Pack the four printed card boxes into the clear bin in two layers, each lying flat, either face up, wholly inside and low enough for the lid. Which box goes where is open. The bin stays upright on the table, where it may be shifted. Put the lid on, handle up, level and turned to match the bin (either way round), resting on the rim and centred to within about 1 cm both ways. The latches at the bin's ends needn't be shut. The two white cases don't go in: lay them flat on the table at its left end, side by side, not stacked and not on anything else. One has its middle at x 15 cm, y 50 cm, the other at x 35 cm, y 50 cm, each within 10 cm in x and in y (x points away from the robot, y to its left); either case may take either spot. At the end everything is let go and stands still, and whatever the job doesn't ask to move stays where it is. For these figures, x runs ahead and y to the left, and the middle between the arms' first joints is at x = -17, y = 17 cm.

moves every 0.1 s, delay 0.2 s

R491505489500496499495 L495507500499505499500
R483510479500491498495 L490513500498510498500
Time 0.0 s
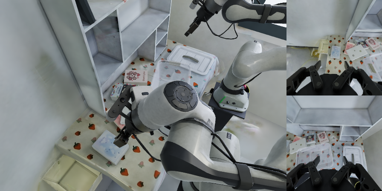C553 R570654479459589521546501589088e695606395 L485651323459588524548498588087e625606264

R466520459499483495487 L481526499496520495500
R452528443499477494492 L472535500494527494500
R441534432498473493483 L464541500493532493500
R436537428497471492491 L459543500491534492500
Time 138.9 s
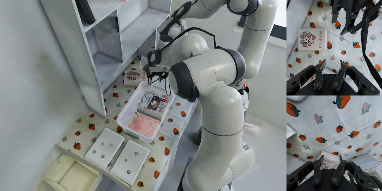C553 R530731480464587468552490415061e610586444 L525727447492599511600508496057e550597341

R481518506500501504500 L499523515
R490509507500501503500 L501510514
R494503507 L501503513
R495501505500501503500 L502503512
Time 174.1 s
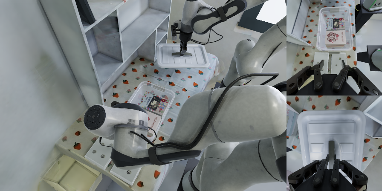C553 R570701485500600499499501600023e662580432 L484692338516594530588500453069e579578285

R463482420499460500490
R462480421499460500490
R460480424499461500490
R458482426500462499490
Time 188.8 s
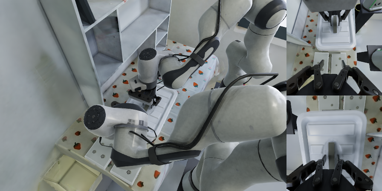C553 R511708387501600499411501546045e611584416 L484692338516594530588500453069e579578285

R497502498
R498502498
R498502498
R498489499
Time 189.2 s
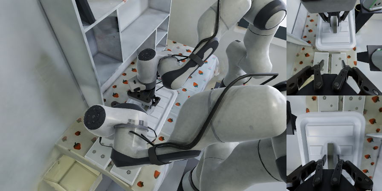C553 R510708387501600499411501546045e611584416 L484692338516594530588500453069e579578285

R499476499
R500459501
R502442504
R505434506500501501505
R509431508499501502505
R511445509499501502505
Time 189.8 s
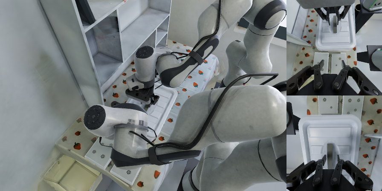C553 R508702387502600500411501545045e611584416 L484692338516594530588500453069e579578285

R511462508
R511476507
R509484505
R509486505
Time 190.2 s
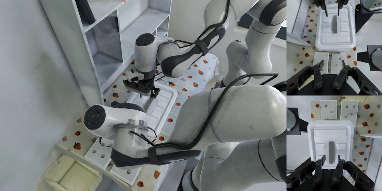C553 R508690388501600500411501546050e616582418 L484692338516594530588500453069e579578285

R509486505
R509486504
R508487503
R507492502
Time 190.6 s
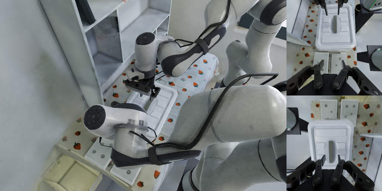C553 R509689388501600500411501546050e617582419 L484692338516594530588500453069e579578285

R505497501
R503502500
R500504500
R498504499
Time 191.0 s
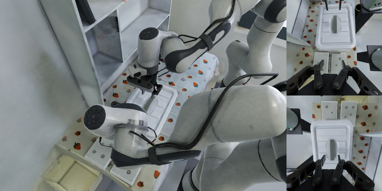C553 R511685389500600500411500546050e620581420 L484692338516594530588500453069e579578285

R496502498
R495501498
R495501498
R495501499
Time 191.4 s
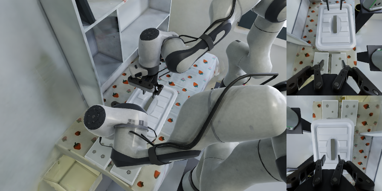C553 R512686389501600500411501546050e621581421 L484692338516594530588500453069e579578285

R495501499
R495501499
R496501499
R497502499
R497502499
R497514499
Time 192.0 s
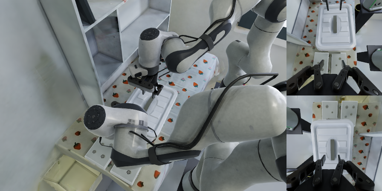C553 R511686389500600499411500546050e620581420 L484692338516594530588500453069e579578285

R498527498
R499541498
R502551497
R504548498
R505540499
